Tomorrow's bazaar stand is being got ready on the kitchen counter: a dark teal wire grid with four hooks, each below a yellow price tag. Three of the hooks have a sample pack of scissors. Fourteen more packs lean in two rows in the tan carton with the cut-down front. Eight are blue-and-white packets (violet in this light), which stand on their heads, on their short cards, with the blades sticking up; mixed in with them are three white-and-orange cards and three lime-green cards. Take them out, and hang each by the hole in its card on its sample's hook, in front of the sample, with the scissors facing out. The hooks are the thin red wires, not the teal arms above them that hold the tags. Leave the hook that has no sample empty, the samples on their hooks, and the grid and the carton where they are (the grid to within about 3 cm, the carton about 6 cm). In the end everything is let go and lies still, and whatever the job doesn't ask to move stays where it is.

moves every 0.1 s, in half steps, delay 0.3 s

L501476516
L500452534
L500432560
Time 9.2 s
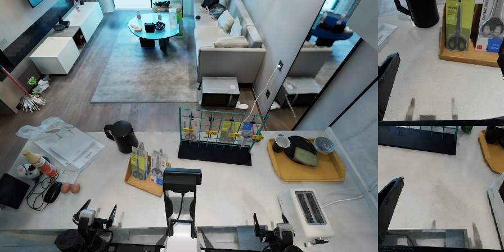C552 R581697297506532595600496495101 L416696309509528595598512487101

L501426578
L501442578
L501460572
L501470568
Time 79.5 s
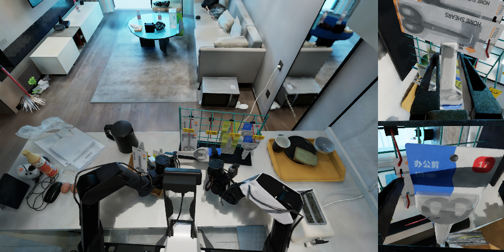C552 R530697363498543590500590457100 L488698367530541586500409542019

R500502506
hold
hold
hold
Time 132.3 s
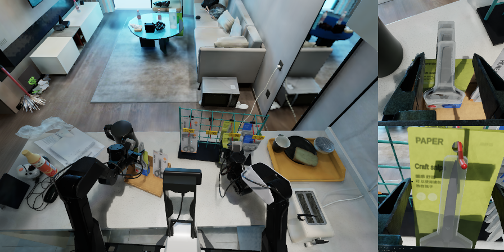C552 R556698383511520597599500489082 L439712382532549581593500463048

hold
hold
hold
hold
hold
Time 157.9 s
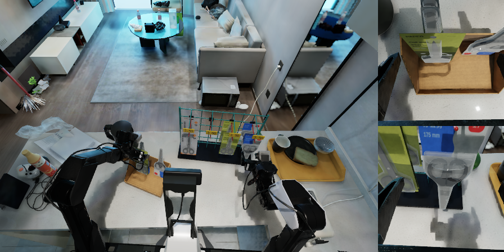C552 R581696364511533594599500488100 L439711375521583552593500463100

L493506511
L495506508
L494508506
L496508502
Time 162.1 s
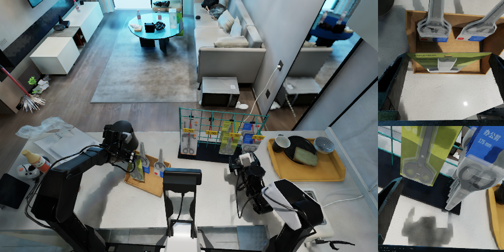C552 R563696362502531595594466510100 L436697364526582551595488472083

R433506488500478470500 L548490493492484470490
R429506489500478472500 L550490493492482470490
R427506489498478470500 L550490493492482470490
R423508489498476470500 L550490493492484470490
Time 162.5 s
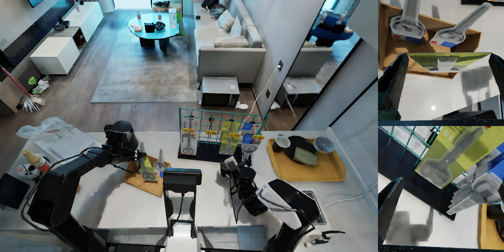C552 R551697359494532595581446523100 L445696363535579549593466488083

R423504489500476472500 L550492493492484470490
R423506487500478472500 L550494495492482470490
R427506487498480472500 L552498494492482470490
R431508489498480474500 L552500496494482472490
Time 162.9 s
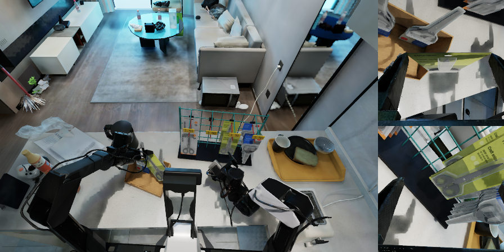C552 R537697357487534593563430534100 L454694362544574550584446505083

R439504490501482478500 L556508500492482472490
R443506490499484480500 L560514502492482470490
R449506491499486482500 L560516504492482470490
R453504493501488482500 L560518502490484473490
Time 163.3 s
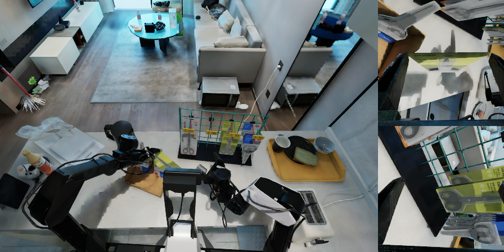C552 R524698355481537591543420541100 L464694362552566554568430520083

R462506495499490484500 L560516504492484472490
R463506492499490486500 L560516504492482470490
R472504496499492488500 L556518502492484472490
R476504496499494492500 L554516502492486476490
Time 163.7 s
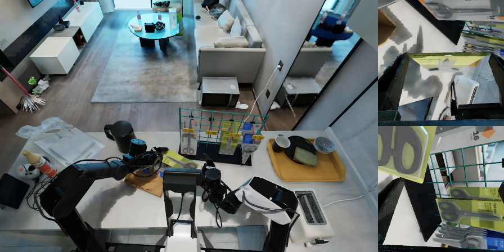C552 R515698354479540589529416545100 L476697363557558558548419534083

R482504497499496492500 L548512503495488480490
R484506497500496494500 L544510501497490482490
R489510511 L538506501497492486490
R494514522 L536504502497496490490
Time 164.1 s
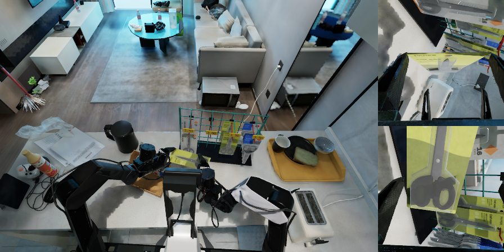C552 R511698353478541588522414546100 L486700364560551562528415544083

R492520533 L530500500
R494522534 L524496500
R498520524 L516494501
R497516520 L512494501
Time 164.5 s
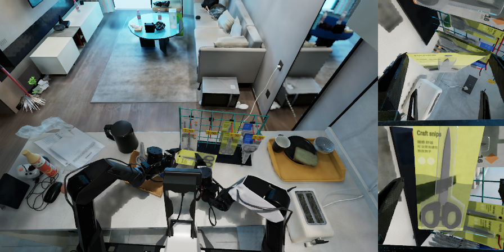C552 R508699356477541588521414546100 L492702364561549563520414547083

R495514520 L510496501
R497514518 L510496499
R501512510 L508496499
R499510510 L504492502
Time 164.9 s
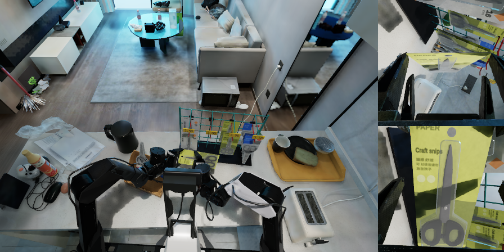C552 R507702361477541588521414546100 L494702364561549563520414547083

R497510512 L502492502
R499512514 L502494502
R499512512 L502494502
R499510512 L502494502
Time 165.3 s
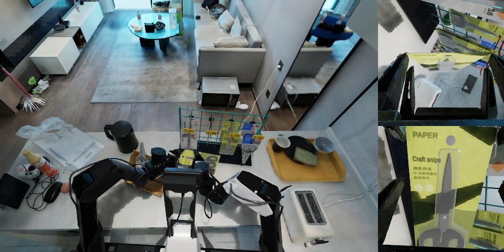C552 R507703363477541588521414546100 L495702364561549563520414547083

R499508508 L502496502
R500508504
R502506502
R502506502
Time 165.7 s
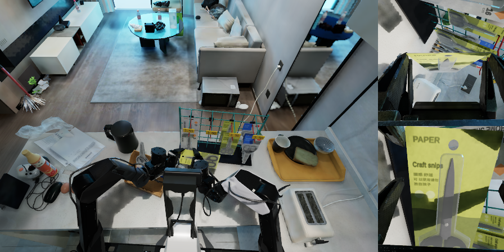C552 R506704365477541588521414546100 L495702364561548563520414547083

R502506502
R502506502
R500504500
hold
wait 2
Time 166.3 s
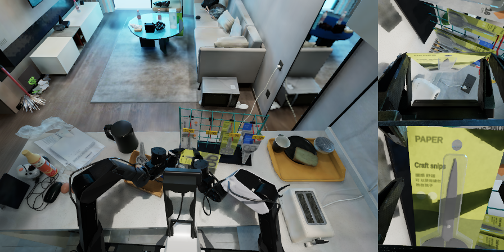C552 R507704365477541588520414546100 L495701364561548563520414547083

R500500500500500500460
R500500500500500500460
R500500500500500500460
R500502500500500500460
R500502500500500500460
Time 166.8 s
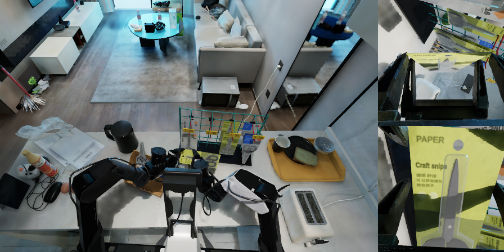C552 R507704365477541588520414546082 L495702364561548563520414547083

R500502500500500500460
hold
hold
hold
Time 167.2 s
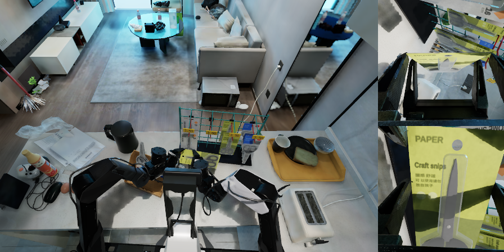C552 R507704365477541588521414546082 L495702364561548563520414547083

hold
L498498498500500500519
L496498496500500500519
R520500499500502504490 L479496489500500502515
R540496497501504510490 L463492480
R552490498501514520490 L451492483509504515500
R550484501504520530490 L447498488516510529500
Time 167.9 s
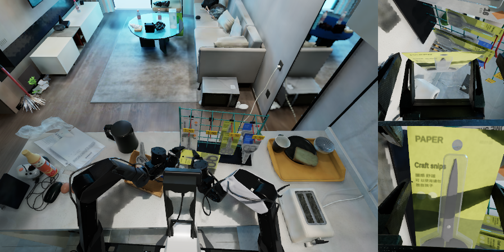C552 R507705365477542588521414546082 L495701364561548563520414546100

R542484501504520532490 L459508491516512533500
R538486501504520530490 L468510498516510533500
R536484502504520530490 L476514500516510533500
R536482502504520532490 L476514500516512533500
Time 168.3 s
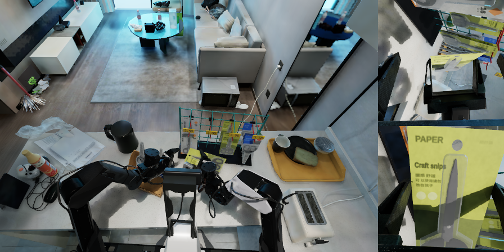C552 R516704365479537591541419542082 L487699361558550565535413535100

R536482502504520532490 L478512499518512531500
R536482502504520532490 L476510502518510531500
R538484499502520532490 L478512501518512533500
R538484499502522532490 L478510501516512533500
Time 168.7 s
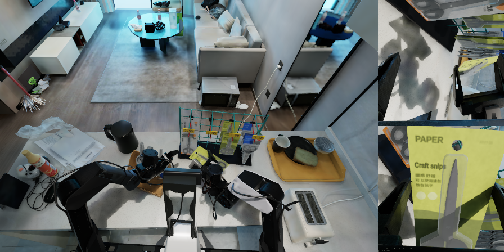C552 R522702365484531594563430534083 L483700362552552567557420519100

R538482501504522530490 L476512502516510531500
R538482501504520532490 L476512500518510531500
R540482499504520532490 L476516500518512533500
R542480499504520530490 L476516500516512533500
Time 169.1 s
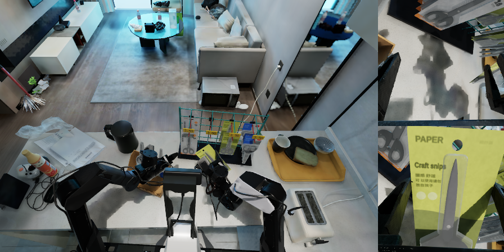C552 R529700365491527596582447523083 L480702363547553571574433502100

R542480501504520532490 L474516502516510533500
R544480501504522532490 L474516502516512533500
R544480501504522532490 L474518500516512533500
R542482499504520532490 L472518500516510533500
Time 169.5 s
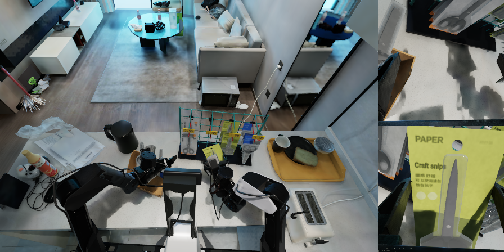C552 R536697365498524597594467510083 L476703363541552575587452486100

R546482501504520530490 L474518500516510531500
R548482503504520528490 L474518502516512533500
R546484505503514520490 L472522504516512533500
R541490507501508512490 L472520506514510531500
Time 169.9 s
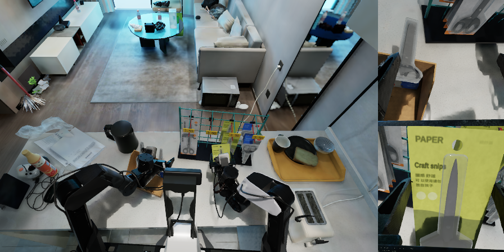C552 R544695365506522597599490496083 L472703364537549579593475473100

R526494504500504506490 L480520501507506520500
R519496509 L485516509503502510500
R515498511 L485514513501502508500
R517500513 L485514515501502508500
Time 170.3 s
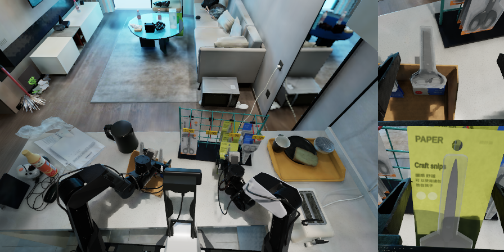C552 R551693366511522597599499489083 L468705366534546582593496464100

R511498509 L489510511
R507498510 L491512509
R503500512 L491512509
R503500514 L491512511
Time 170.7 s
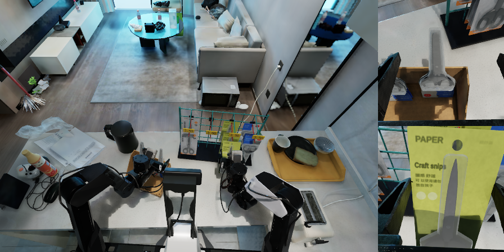C552 R553694368511522597599499489083 L466706368533546583593500463100

R503500512 L491512511
R503500512 L491512509
R503500508 L492512505
R502498504 L494510500
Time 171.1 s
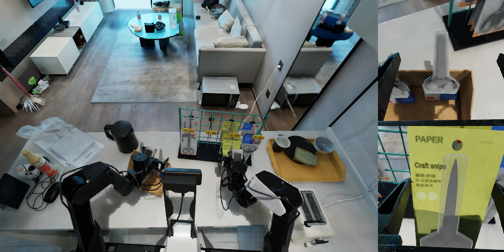C552 R554694370511522597599499489083 L465706370533545583593500463100

R502496502 L496510498
R500496502 L496510496
R500496502 L498510496
R500496500 L498510496
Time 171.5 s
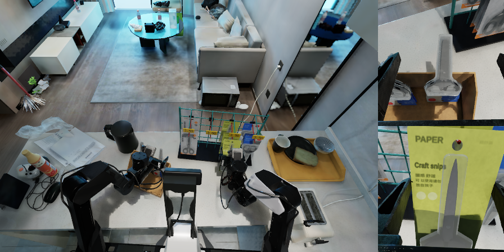C552 R554695371511523597599499489083 L465706371533545583593500463100

L498508498
L498506500
hold
hold
hold
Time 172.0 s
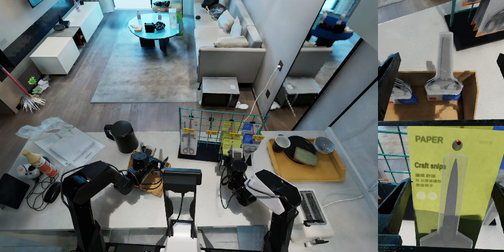C552 R554695371511522597599500489083 L464707371532546582593500463100

hold
R500500504 L500500502500500500460
R502502506 L500500504500500500460
R505504510 L502502506500500500462
R505508514 L503502508500498500481
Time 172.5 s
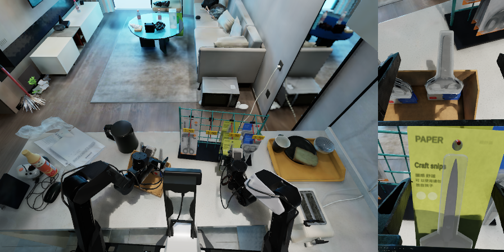C552 R554695371511522597599500489083 L464708371532547582593500463086

R503510516 L503504508500500500493
R503512514 L503504508
R501510514 L503502508
R501510514 L505502508
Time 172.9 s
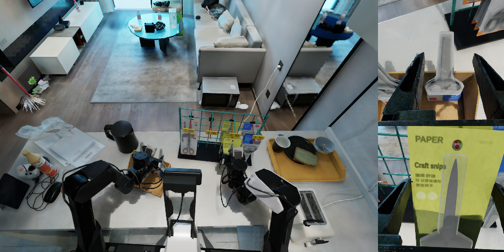C552 R555695373511522597599500489083 L465708372532547582593501463048

R501508516 L503500508
R503508516 L503502508
R503506516 L503502510
R503504516 L505502510502498498500
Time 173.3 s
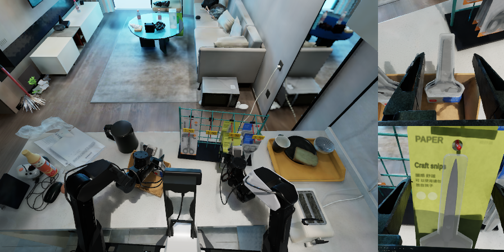C552 R555696376511522597599500489083 L465710373532547582593501463048

R501504516 L503502508
R501504518 L503502508
R501504516 L503500508
R503504516 L503500510
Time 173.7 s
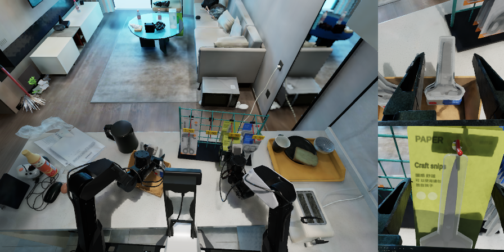C552 R555697379511522597599500489083 L466710374532547582593500463048

R503506514 L503500508
R503508514 L503500508
R501508508 L500498506
R500506504 L500498504
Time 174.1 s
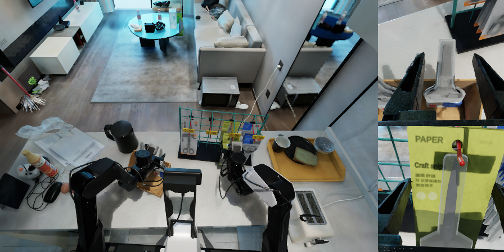C552 R556697381511522597599500489083 L466711376532547582593501463048

R500506502
R500506500
R500506500
R500506500
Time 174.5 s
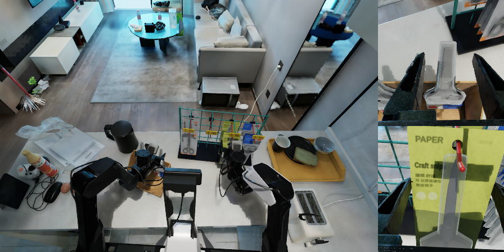C552 R556697382511521597599500489083 L466711376532547582593501464048

R500506500
R500506500
R500506500
R500506500
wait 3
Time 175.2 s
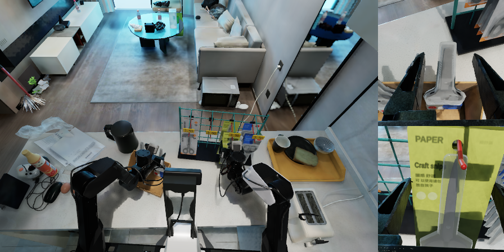C552 R556698382511522597599500489083 L466711376532546583593500464048

hold
hold
R500500500500502500519 L500500500500500500460
R500500500500502500519 L500500500500500500460
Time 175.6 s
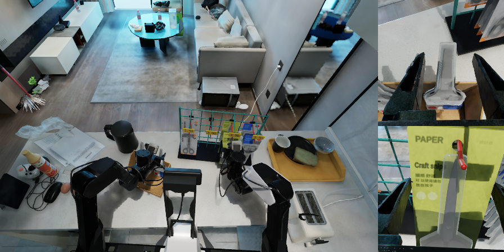C552 R556698382511522597599500489083 L466711376532546583593500464048

R500500500500500500516 L500500500500500498467
R500494500 L500500500500500500482
R500494500 L500500500500502500482
R500496500 L498500500500500500482
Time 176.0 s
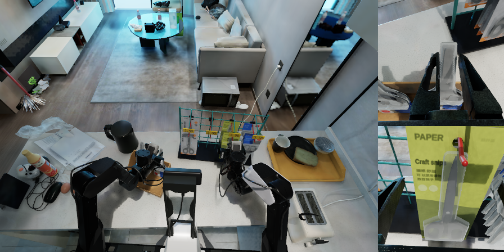C552 R556699382511523597599499489100 L466711376532546583593500464019

R500496500
R496494474 L493482480
R493492448 L487464463
R489492429500500502500 L485448451
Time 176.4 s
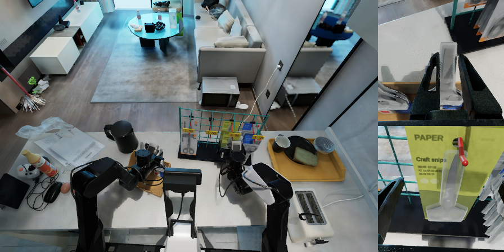C552 R556699382511523597599500489101 L467711377532546583593500464019

R487494425500500504500 L483438451
R488496435 L485446459
R482492443499500514500 L485448457
R478486443498504524500 L485446451500500498490
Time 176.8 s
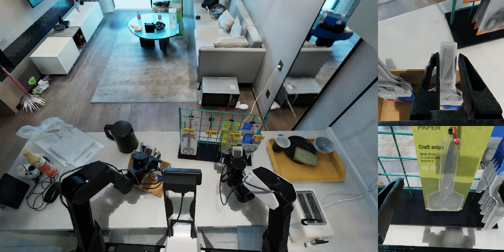C552 R555697371512522597599501487101 L463704369532547582593500464019

R481486459497502516500 L487454463
R478484477497504520500 L492454468499496486490
R477482488498508530500 L493458462495490478490
R471472490500508534500 L502470474492488472490
